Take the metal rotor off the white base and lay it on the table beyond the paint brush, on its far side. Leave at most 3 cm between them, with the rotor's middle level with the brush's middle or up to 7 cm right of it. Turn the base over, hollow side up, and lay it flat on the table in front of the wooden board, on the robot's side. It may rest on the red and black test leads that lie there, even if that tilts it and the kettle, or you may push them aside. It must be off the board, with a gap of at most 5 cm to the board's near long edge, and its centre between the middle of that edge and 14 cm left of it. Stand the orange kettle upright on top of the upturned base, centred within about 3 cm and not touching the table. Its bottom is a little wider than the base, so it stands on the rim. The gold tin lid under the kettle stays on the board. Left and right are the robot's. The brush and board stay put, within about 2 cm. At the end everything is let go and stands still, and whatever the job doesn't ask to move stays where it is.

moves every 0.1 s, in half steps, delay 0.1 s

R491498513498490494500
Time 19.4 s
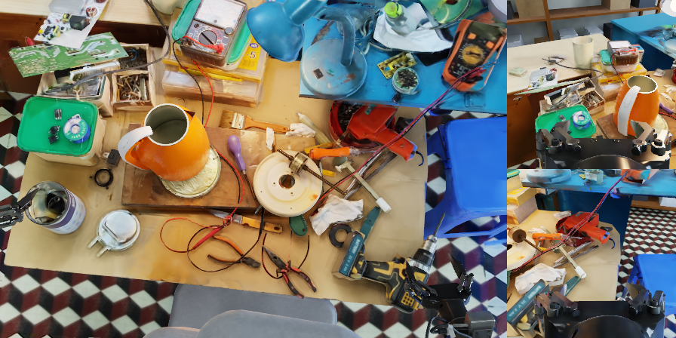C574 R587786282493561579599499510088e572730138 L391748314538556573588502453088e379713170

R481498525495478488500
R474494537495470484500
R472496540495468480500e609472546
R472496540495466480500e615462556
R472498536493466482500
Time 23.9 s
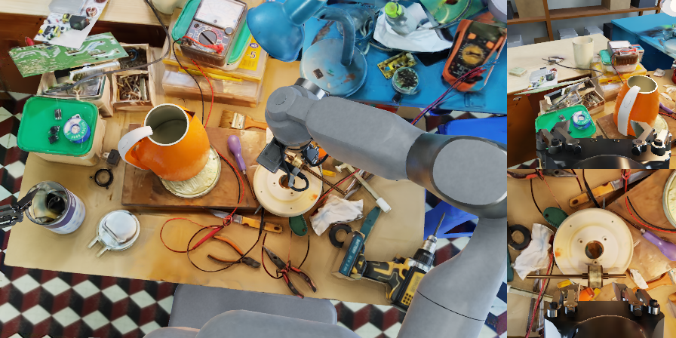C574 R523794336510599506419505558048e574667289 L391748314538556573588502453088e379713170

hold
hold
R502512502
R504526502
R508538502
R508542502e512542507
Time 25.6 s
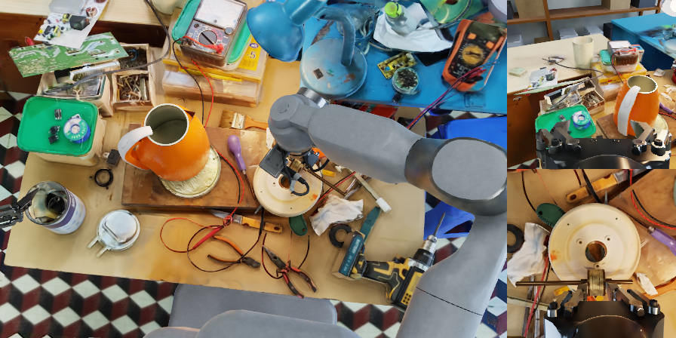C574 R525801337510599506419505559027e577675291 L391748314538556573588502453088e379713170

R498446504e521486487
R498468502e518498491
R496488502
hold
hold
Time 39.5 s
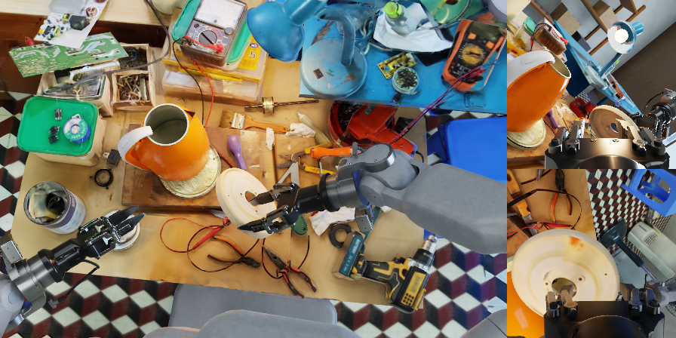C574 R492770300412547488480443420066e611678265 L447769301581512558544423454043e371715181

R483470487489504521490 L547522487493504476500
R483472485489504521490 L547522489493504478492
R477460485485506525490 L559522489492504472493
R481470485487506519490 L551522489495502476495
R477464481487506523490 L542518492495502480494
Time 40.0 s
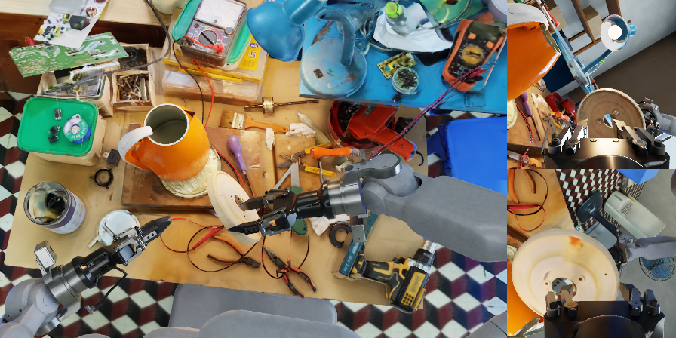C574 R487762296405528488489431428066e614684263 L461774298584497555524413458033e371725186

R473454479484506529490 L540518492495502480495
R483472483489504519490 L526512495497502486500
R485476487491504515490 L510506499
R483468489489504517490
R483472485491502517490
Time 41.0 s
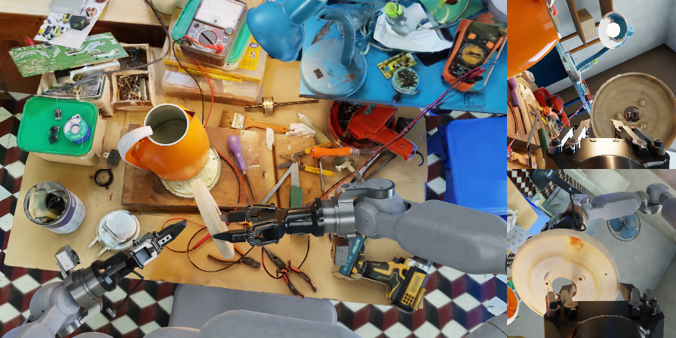C574 R480749290400499492505420440066e615692262 L466777297584490554516410459028e374732188

R494490496496502506490
R494490496
R494490496496502504490
R494488496496502506490
R496492496
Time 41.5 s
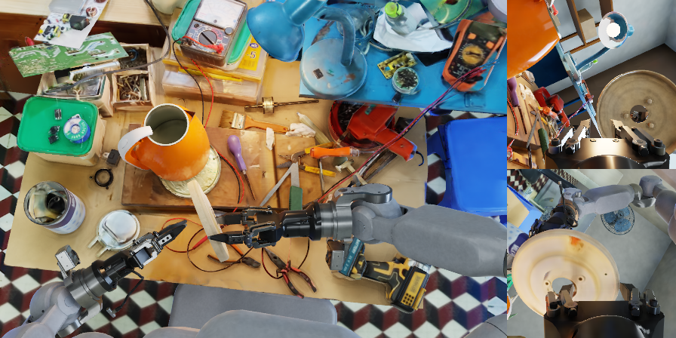C574 R478747289400495494508419442066e616693262 L466777297584490554516410459028e374732188

R498494498
hold
hold
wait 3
L512496507
L527494517
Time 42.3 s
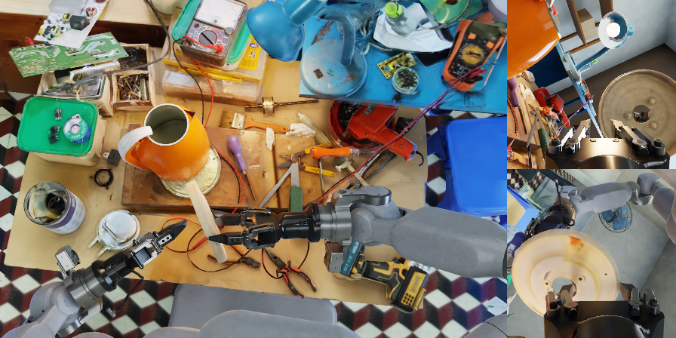C574 R478747289400494494508419443066e616694262 L467777297584491554516410460028e374733188

L533490520
L529492516
L523494513
L519494511
L510496507
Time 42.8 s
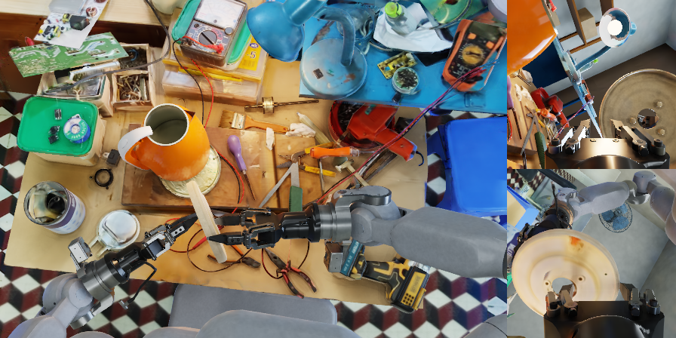C574 R478747289400494494509419443066e616694262 L473776301584491554516410460028e375737190

L508496506
L508498506
L510496505
L510498505
L510498505
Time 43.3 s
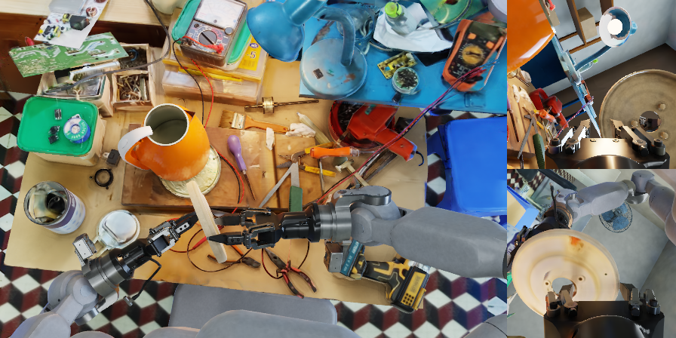C574 R478747289400494494509419443066e616694262 L475775303584491554516410459028e376739191

L510498505
L508496504
L504496502500500500472
L500498500500500500472
L500500500500500500483
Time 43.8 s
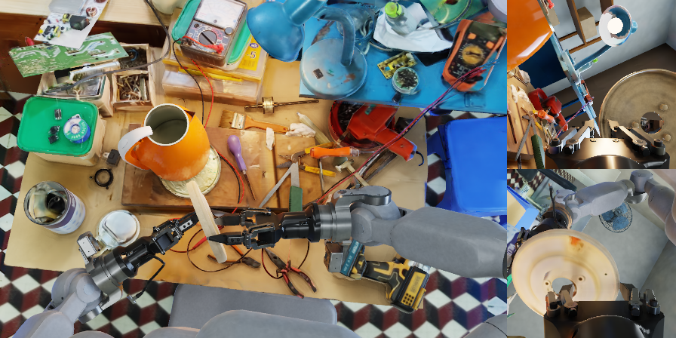C574 R478747289400494494509419443066e616694262 L477775303584491554516410459004e376740191

hold
hold
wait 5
R502500500500500500514
R502502500500500500514
R518502501500500500511
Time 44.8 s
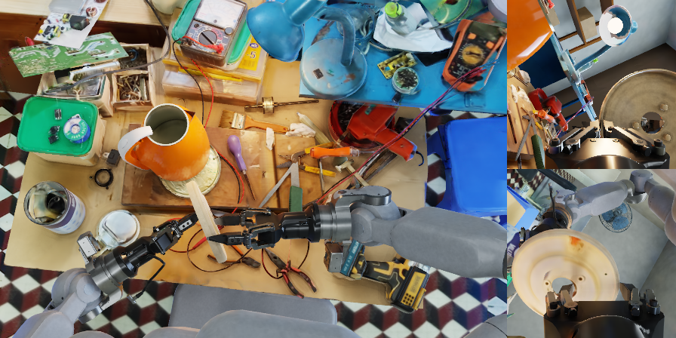C574 R478746289400494494509419443075e616694261 L477775303584491554516410459004e376739191

R534502502
R556508507 L492510500499502510496
R568508506 L484520501497504520496
R559508509 L484518499499504518496
R558508507 L484520499497506520497
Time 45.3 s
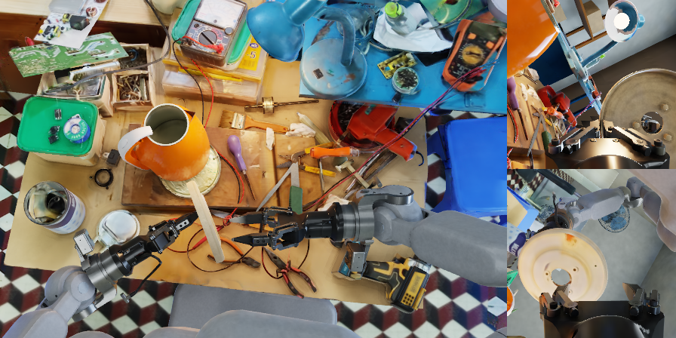C574 R489747289400493494509419443078e620692255 L475778304585498553522411460004e373737192

R568508504 L482528499495506526497
R565510509 L482522501497506526496
R563508509 L482522499497508526496
R571506508 L480526499498508528496
R561508509 L482522499497506524497
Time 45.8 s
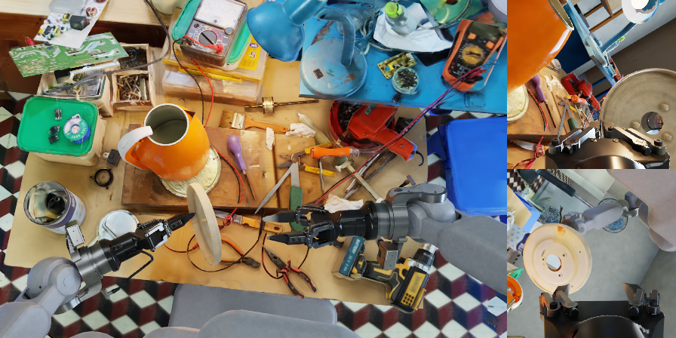C574 R505748290400493493510419443078e624691246 L470785303586519548540417462004e368728196

R546508507 L482524497498508528496
R540506504 L476530499496510534497
R526506505 L474530501496510538496
R510504503 L474532499496510538497
L476530497496510536497
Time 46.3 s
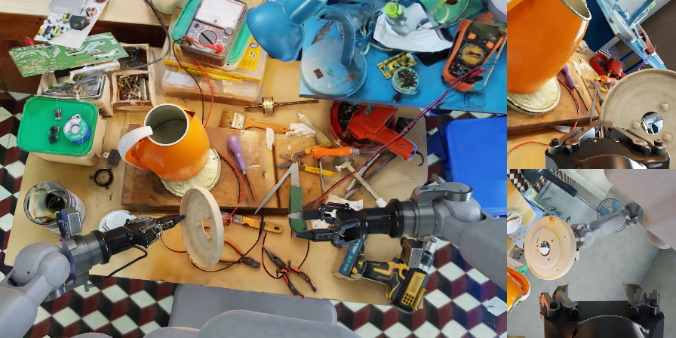C574 R515748291400493494509419442078e626691241 L462795303578549539562432461004e362718203

L476530499496510536497e473446556
L476530501496510538497e470440570
L478530497496510538496
L478530495496510536497
L480528499496510536497e485448585
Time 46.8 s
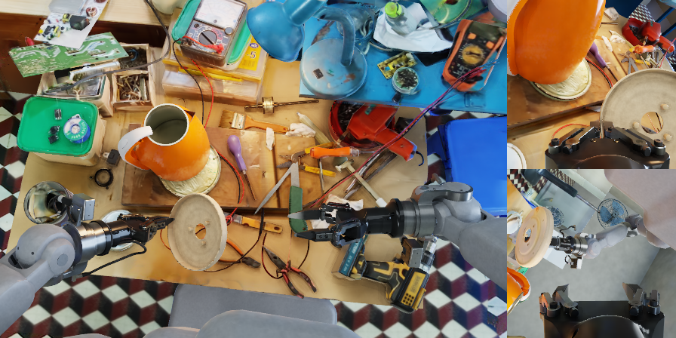C574 R515749291400494494509419443078e626691241 L454805303559575531579455459004e357707218

Re504510494 L478530501496510536496e488438605
Re504512492 L478532497494512536497
L476534495494512536497
L476534497494512538497
L474534497494510538497
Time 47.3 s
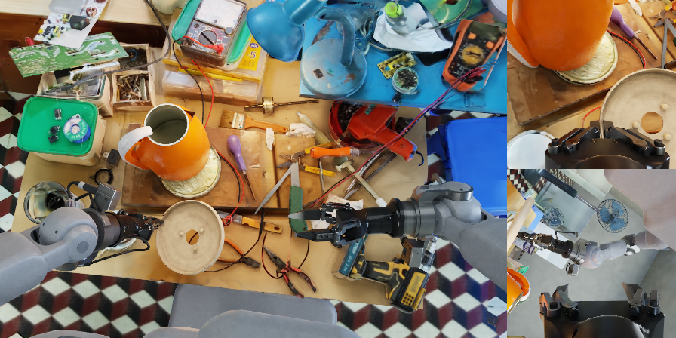C574 R515749291400494494509419443078e626692240 L446813303532592524587481454004e358694244

L474536495494512536497
L476538495496512532497
L478536499498508528497
L484530499497506522497e553482587
L492518500497504512497e537486556
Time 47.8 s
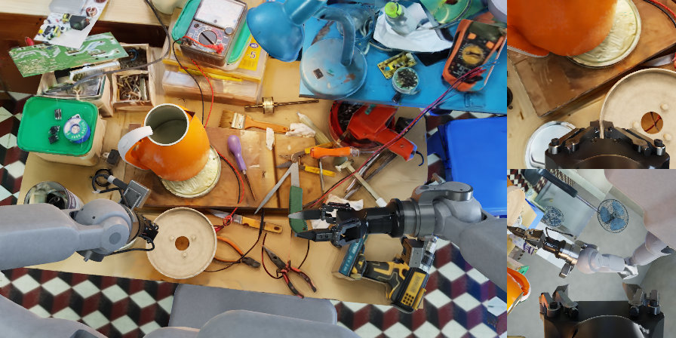C574 R515749291400494494509419443078e626692240 L439822303508598519585503448004e368684271

L494516500498502506497
L496518500
L498518498
L498514502
Re502510494 L500510502
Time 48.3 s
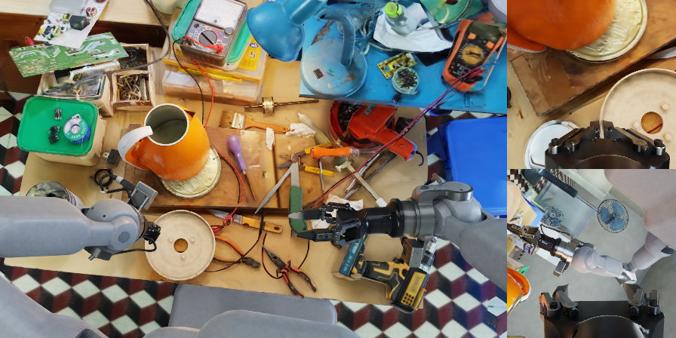C574 R515749291400494494509419443078e627692240 L438825302505598518585505447004e372684279

Re504510494 L500510502
L500510502500502502497
L500510502
L502508502
L500504500
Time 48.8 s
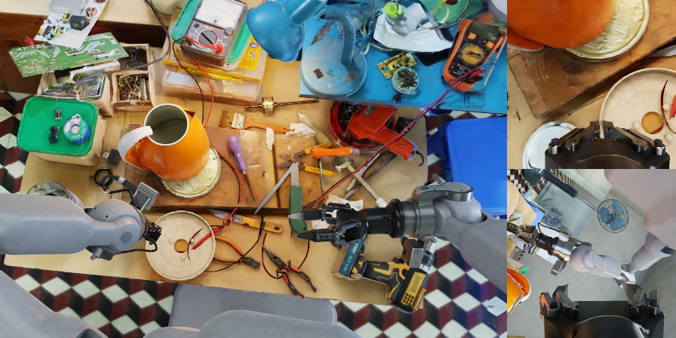C574 R515749291400494494509419443078e627693239 L438827303505598518584505446004e374685281

hold
hold
hold
L500500500500500500517
L500498500500500500517
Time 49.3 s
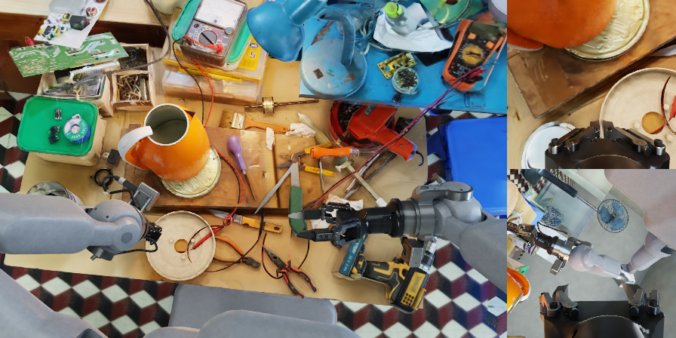C574 R515749291400494494509419442078e627693239 L438828302505598518584505446006e373684280

L500476502500500500513
L500456502
L505424512496512500500
L509402520492524500500
L512388535494526500500
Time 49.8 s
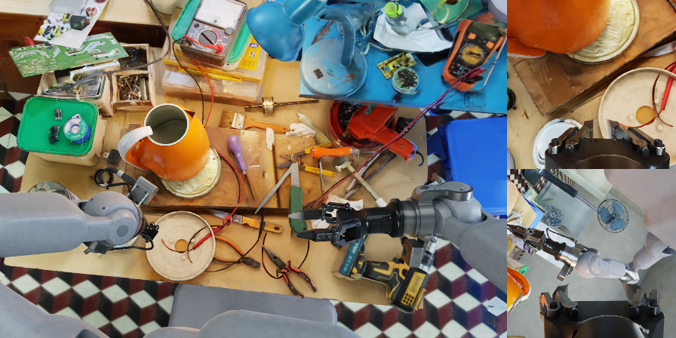C574 R515749291400494494509419443078e627693239 L438817303505599513580504441019e372678276

L510388534494526500500e527394483
L512388535494528498500e576338504
L498386538494530504500
L495388546494530504500
L501392548494530502500e593382477
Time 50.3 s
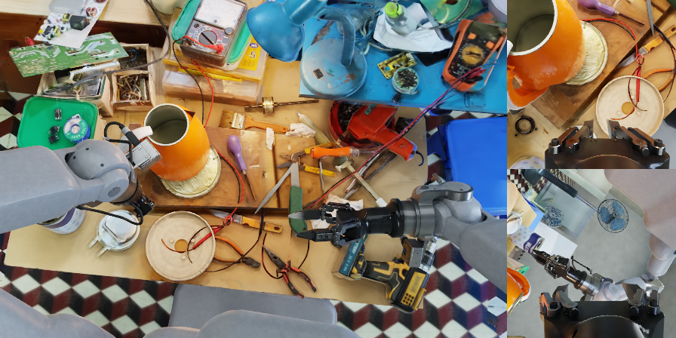C574 R515749291400494494509419443078e627693239 L442786309509600501559495419019e384648271

L501402558496532498500e575418482
L507412564496534494500
L512440569497530490500
L518462575499528486500e544488528
L509482550499518490500e551484525
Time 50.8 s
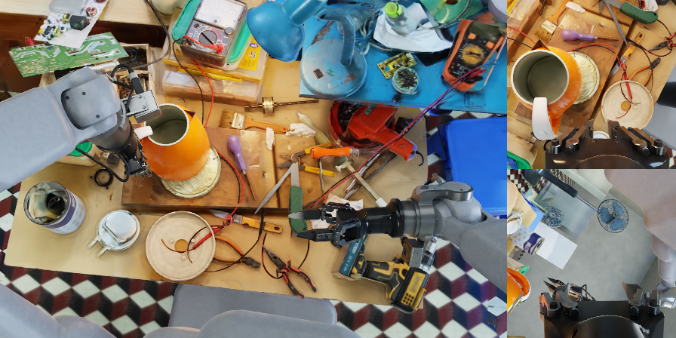C574 R515749291400494494509419443078e627693239 L447768324516598493532488406019e398635271

L501496546500512494507
L506504540499514490507
L508506542499512490505
L508504534500510492500e507516526
L505504524500508494500
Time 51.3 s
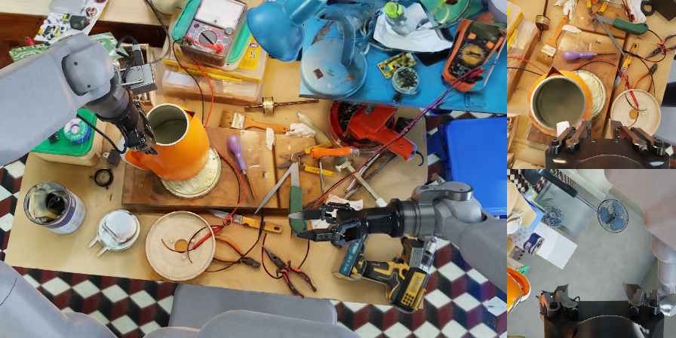C574 R515749291400494494509419443078e627693239 L449768334523597490520486403026e404636277

L503502518500506496500
L503502518500504496500
L503502516500504496500
L503502512500504496500
L503502510
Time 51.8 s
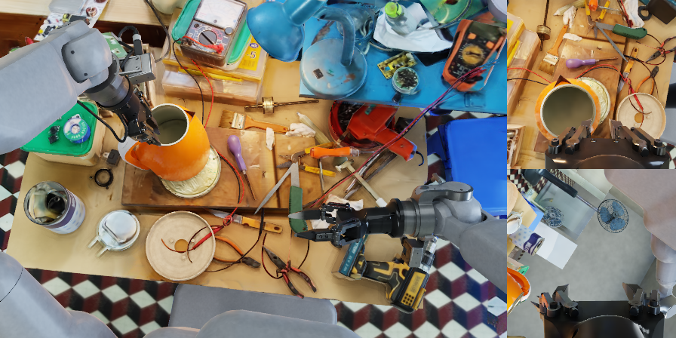C574 R515749291400494494509419443078e627693239 L450768338526596489515485402026e405638281

L501500510500504498500
L501500510
L503502510500504498500
L502502504
hold
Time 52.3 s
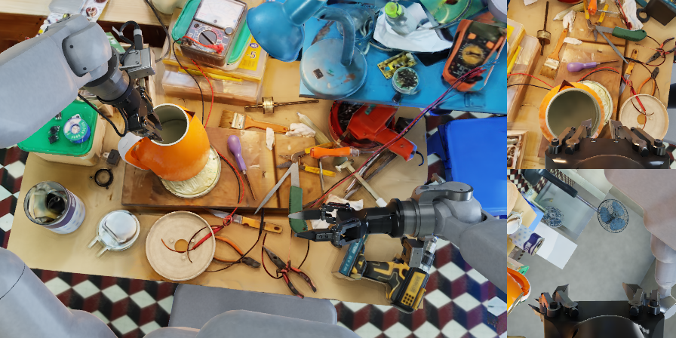C574 R515749291400494494509419443078e627693239 L451769340527595488512485402026e405640283

hold
hold
L504520496
L508540492
L511554485
L515556485
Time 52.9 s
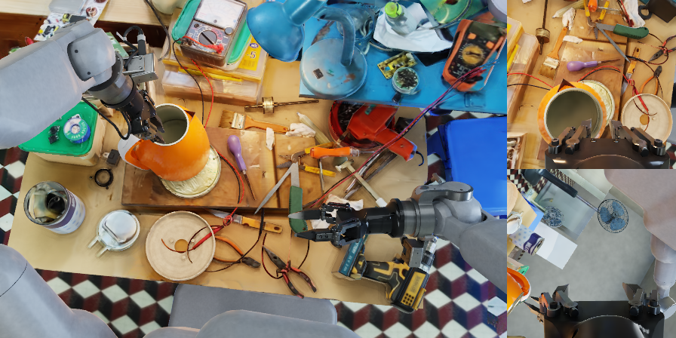C574 R515749291400494494509419443078e627693239 L452775339527596489512485402026e405642285

L515550487
L515544487e493526518
L510524493500500498474e491518511
L502508496500500498474
L498500500500498500484
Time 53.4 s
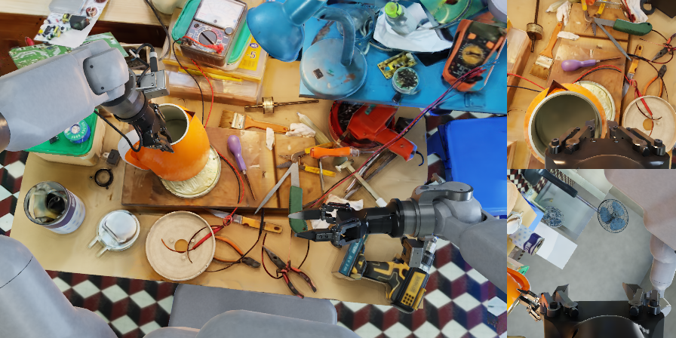C574 R515749291400494494509419443078e627693239 L454784337527595488511485402003e405647289

hold
hold
hold
L500482500
L500466500
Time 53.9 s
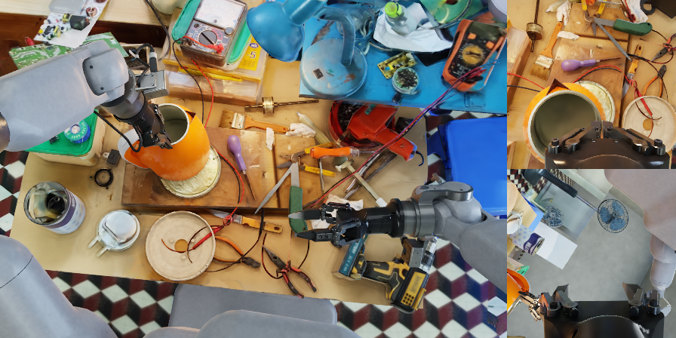C574 R515749291400494494509419443078e627693239 L454783337527595488512485402003e405646289

L502454504
L504452504
L502470504
L502486504
L502496502
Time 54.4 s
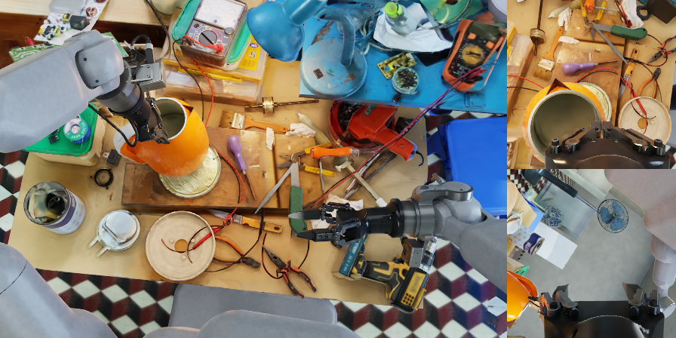C574 R515749291400494494509419443078e627693239 L454776337527596488512485402003e404642285

L502496502
L502496502
L502496502
L502496502
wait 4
L501500478
L502500456
L502500432
L502500424498502498498
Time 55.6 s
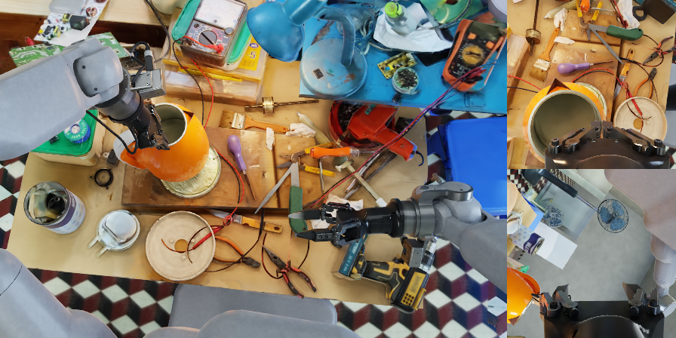C574 R515749291400494494509419443078e627693239 L454775332527596489512485402003e402641282

L504500420e460496460
L501502450e473500475
L501500450
L501500438498500498498
L502502420
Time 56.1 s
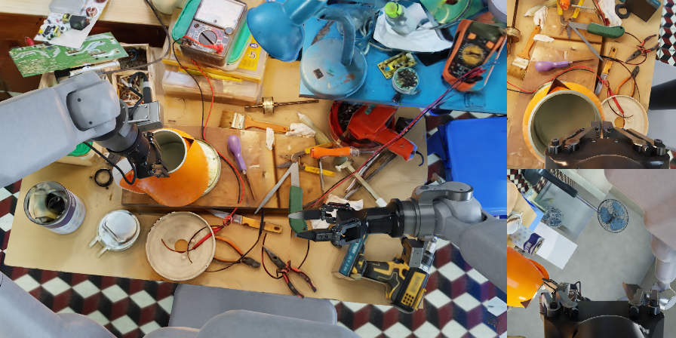C574 R515749291400494494509419443078e627693239 L455774315529595488511484402003e395639273

L501502446
L503500448
L501500436
L504500418
L503502444
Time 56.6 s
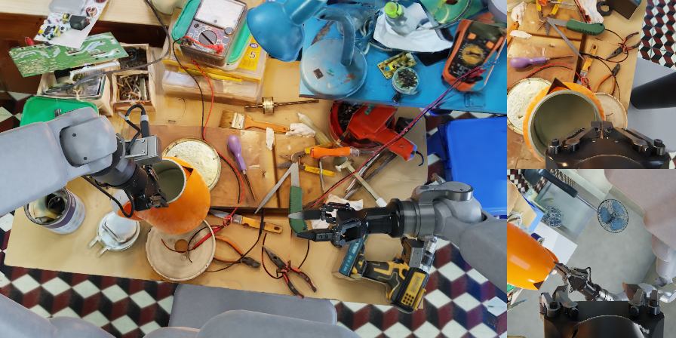C574 R515749291400494494509419443078e627693239 L455774301529595487512484402003e390637265

L503502446
L501504436498500498498
L502502422
L501502446e505484476
L500518466e512490499
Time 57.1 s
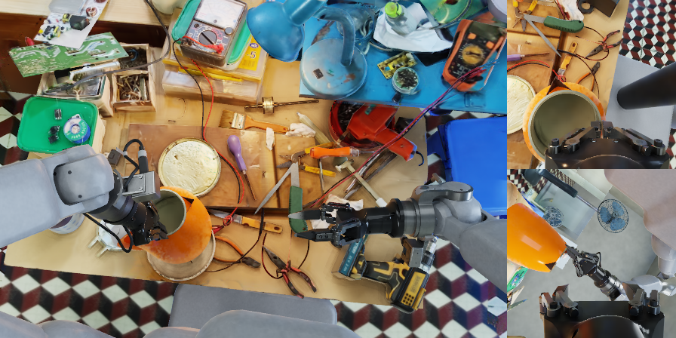C574 R515749291400494494509419443078e627693239 L456774287530594486511482402003e386636258

L498530472
L498532468
L503524474
L501522486
L500520492
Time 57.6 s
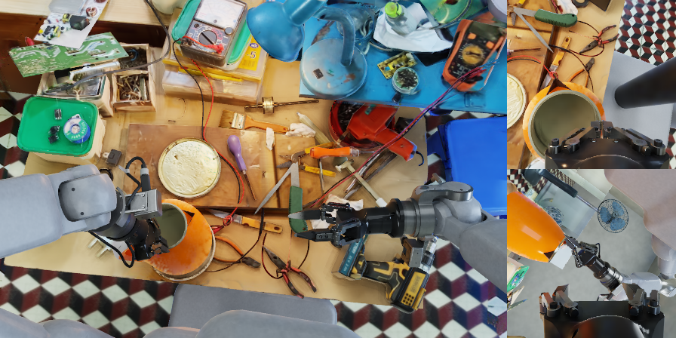C574 R515749291400494494509419443078e627693239 L456780282530595486512482402003e387637260

L500518494
L502514496
L502512496
L502512496
L500512498
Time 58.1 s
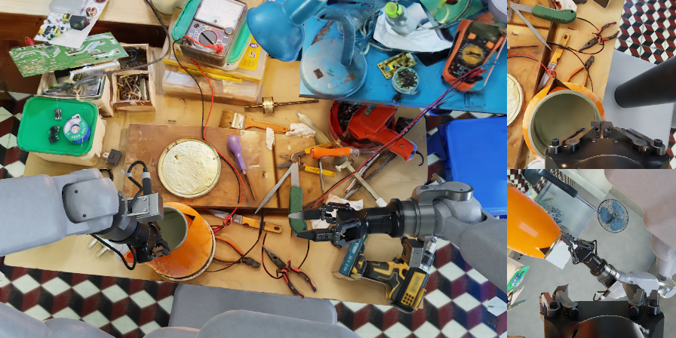C574 R515749291400494494509419443078e627693239 L456784281530595486512482402003e387639263

L500512498
L500508498
L502504496
L502502496
L502502496
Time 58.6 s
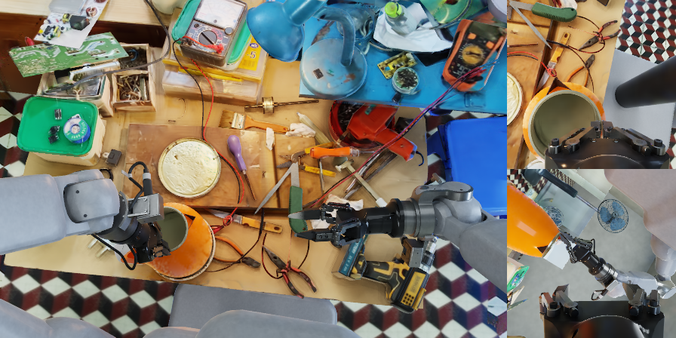C574 R515749291400494494509419443078e627693239 L456785281530594486511482402003e387640265

L502502496
L502502496
L502502496
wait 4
L500500500500500498520
L498498500500500498520
L490482503500500500518
L486466507500500502506
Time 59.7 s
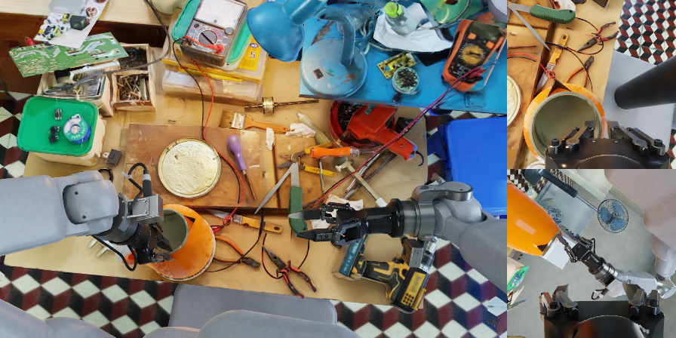C574 R515749291400494494509419443078e627693239 L456785281531594486511482402019e387639263

L479440513500500502506
L471422516500498500505
L473432521504498500506
L479450519
L486476509
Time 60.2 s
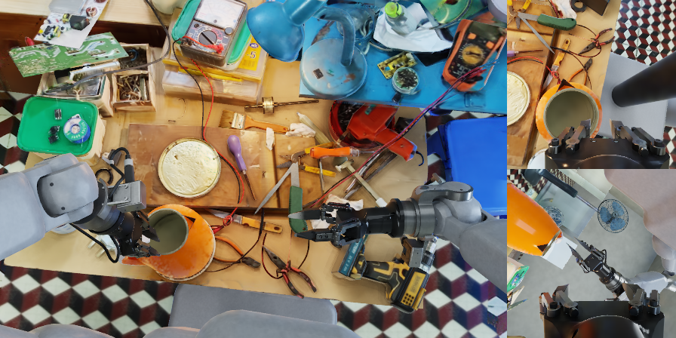C574 R515749291400494494509419443078e627693239 L451769283531594485511481402029e387632248

L492492506
hold
hold
hold
hold
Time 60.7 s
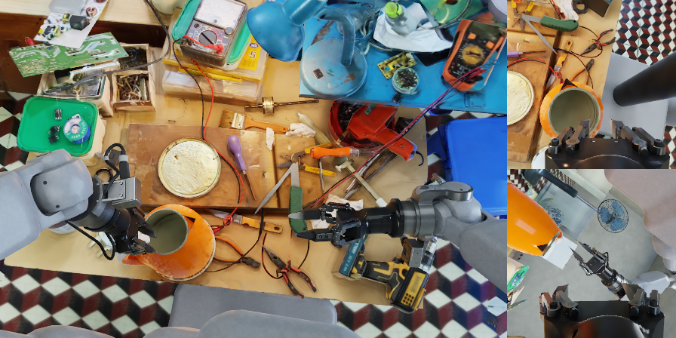C574 R515749291400494494509419443078e627693239 L451768284531594486511482402030e387631245

hold
hold
hold
hold
hold
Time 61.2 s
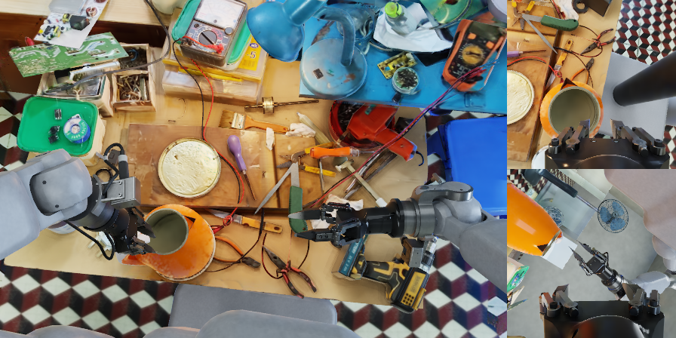C574 R515749291400494494509419443078e627693239 L450768284531594486511482402030e387631245

hold
hold
hold
hold
hold
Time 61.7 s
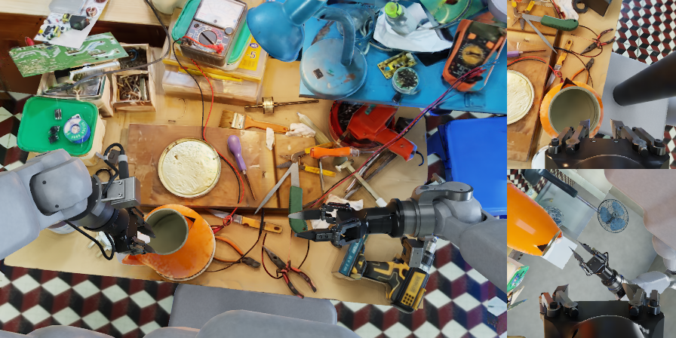C574 R515749291400494494509419443078e627693239 L450768284531594486511482402030e387631245

done
